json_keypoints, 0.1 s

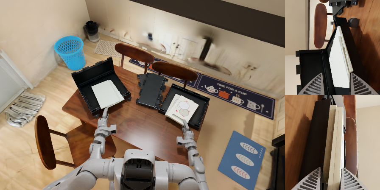R 467 -340 87, 96 11 -27, 27 -5 96, 34. L 454 273 215, 93 5 -37, -37 -2 -93, 46. Camera -142 -9 1416, 54 1 -84, 6 -100 2
{"right": {"points": [351.8, -354.0, 118.7, 459.2, -338.9, 60.6, 474.1, -341.5, 112.7]}, "left": {"points": [342.2, 266.2, 259.0, 441.3, 272.0, 183.9, 465.8, 273.5, 245.7]}}

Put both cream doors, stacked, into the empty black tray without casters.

{"right": {"points": [357.2, -355.4, 116.3, 468.9, -341.2, 73.7, 474.6, -342.1, 92.9]}, "left": {"points": [342.2, 266.1, 259.0, 441.1, 271.9, 183.3, 466.0, 273.4, 246.3]}}
